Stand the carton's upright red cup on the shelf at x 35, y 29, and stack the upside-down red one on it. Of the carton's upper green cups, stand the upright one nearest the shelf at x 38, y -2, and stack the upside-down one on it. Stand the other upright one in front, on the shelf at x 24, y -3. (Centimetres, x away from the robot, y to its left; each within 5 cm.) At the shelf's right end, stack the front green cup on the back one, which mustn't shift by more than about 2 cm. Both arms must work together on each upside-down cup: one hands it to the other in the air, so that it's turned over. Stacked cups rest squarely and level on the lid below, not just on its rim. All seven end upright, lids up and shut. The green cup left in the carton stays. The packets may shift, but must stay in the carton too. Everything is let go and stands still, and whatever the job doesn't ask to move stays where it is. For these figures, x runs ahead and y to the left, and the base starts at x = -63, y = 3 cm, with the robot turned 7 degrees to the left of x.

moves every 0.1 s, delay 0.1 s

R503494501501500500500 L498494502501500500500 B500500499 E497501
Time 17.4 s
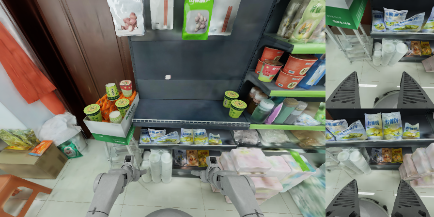C540 R557713346496587550600505499118e550605229 L454711348503587550600497499119e438605230 E500539

R505488502502501500500 L496488503502499500500
R512475503505502499500 L491473505505499501500
R517465503508504498500 L488461507508498501500
R524452504510505498500 L482447510511498501500
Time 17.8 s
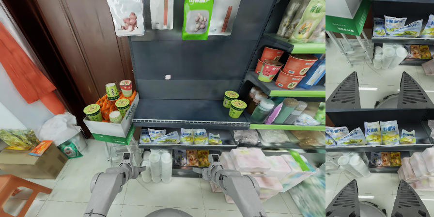C540 R560705348497584555600504498118e551604226 L452702351502584555600498499119e438604227 E500539

R528442507512505498500 L479439511512497501500
R530437508513506497500 L480434513513497501500
R529437507514506497500 L481434513513497501500
R529437508514506498500 L481434514513497501500
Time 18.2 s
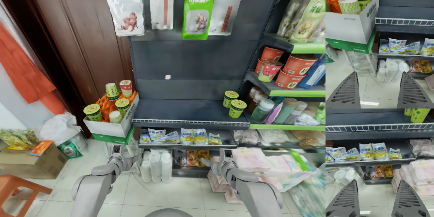C540 R571681352505573568600501491118e550601215 L444677357498573569600499503119e437602218 E500539

R530437508513506498500 L481433514513498501500
R529436508513506497500 L481432515513498501500
R529435509514505497500 L481432515513497501500
R528440508513505498500 L483436514513497501500
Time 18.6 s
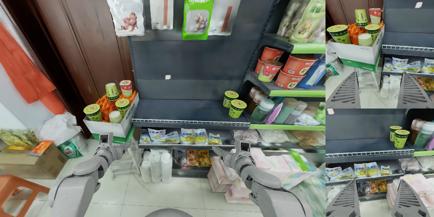C540 R583656356513559580599500484118e549599208 L436650363494559581600500507119e436600212 E500539

R525444508512505498500 L484439513512498500500
R519454506510504499500 L486451511510499500500
R517462505508503499500 L489460510508499501500
R512475503505502499500 L494472507505499500500
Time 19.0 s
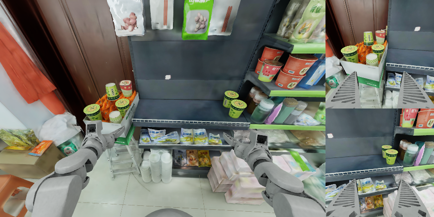C540 R593635359520546587597500478118e548597205 L429629368491546588600500510119e436600211 E500539

R507483502503502499500 L496481505504499500500
R503492501e506500497 L498491502
R502497500e507500497 L499496501
hold
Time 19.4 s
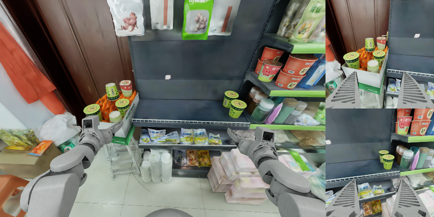C540 R596629359522542588597500475118e549597205 L428622370491542590599499511119e436600211 E500539

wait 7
B505500499
B510499499
B514499499
B518499499
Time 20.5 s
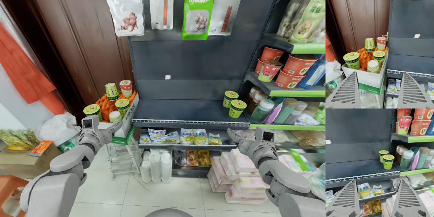C540 R596629360522542588597500475118e550597206 L428622371491542590599499511119e436600212 E500539

B520499499
B521499499
B522499498
B522498498
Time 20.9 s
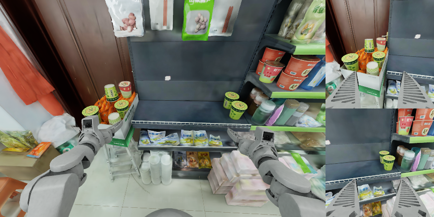C539 R597630359523542588597500474118e550598205 L430623372492542590600499509119e436600213 E500539

B522498498
B522498499
B522498499
B521498499
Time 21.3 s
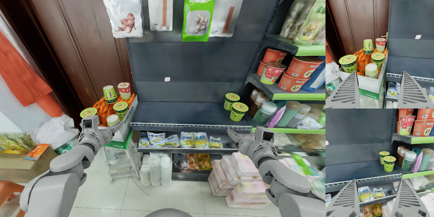C540 R597632357522542588597500476118e552600202 L429625367490542590599499511119e438603208 E500539

B521498499
B521497499
B521497498
B522497498
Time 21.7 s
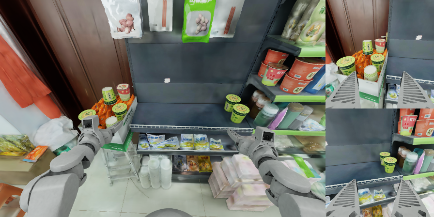C540 R601633358523542588597500475118e554601204 L433625370491542590599499510119e440603211 E500539

B522497498
B522497499
B522498499
B522498499
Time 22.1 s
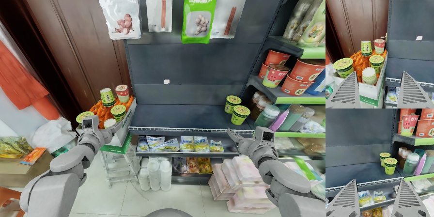C540 R598629358523542588597500474118e551597204 L431622371491542590600499510119e437600212 E500539

B522498499
B522498499
B521497499
B521497498
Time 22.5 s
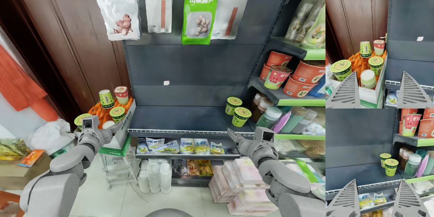C540 R599631358524542587596500473118e549598205 L431623373493542590600499508119e436601214 E500539

B521497498
B521497499
B522497499
B522498499
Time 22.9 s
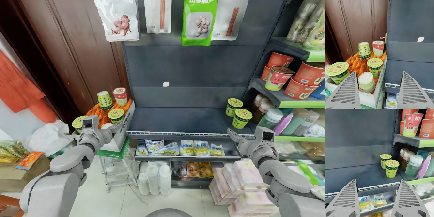C540 R595632359523542588597500475118e548600205 L428625371491542590600499510119e435603212 E500539

B522498498
B522498498
B522497498
B522497499
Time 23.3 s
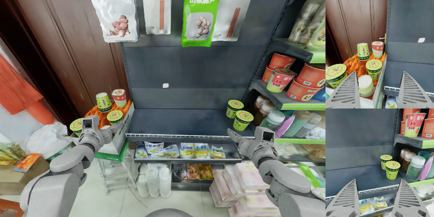C541 R594632360521542588597500477118e550599205 L426624369489542590599499512119e437602210 E500539

B522497499
B521497499
B521498499
B521498498
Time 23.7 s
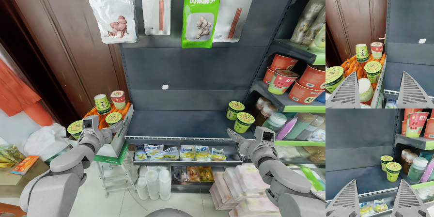C540 R597630357522542588597500476118e551598203 L429622368490542590599499511119e437600209 E500539

B521498498
B522497499
B522497499
B522497499
